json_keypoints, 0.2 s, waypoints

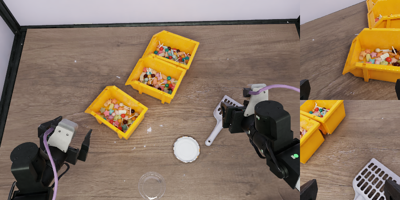R 321 -195 164, 80 16 -57, 10 -99 -14, 68. L 273 263 152, 87 -31 -39, -40 -90 -16, 88. Camera 32 59 849, 41 -1 -91, -3 -100 0
{"right": {"points": [224.5, -214.4, 232.8, 316.4, -151.6, 170.1, 325.3, -238.0, 157.9]}, "left": {"points": [169.2, 300.7, 199.1, 251.9, 214.6, 144.0, 294.5, 311.9, 160.9]}}

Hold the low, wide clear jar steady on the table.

{"right": {"points": [212.0, -183.9, 235.5, 284.9, -137.6, 143.2, 282.4, -216.3, 135.7]}, "left": {"points": [139.0, 278.6, 200.1, 180.7, 173.6, 132.6, 255.6, 249.6, 146.4]}}
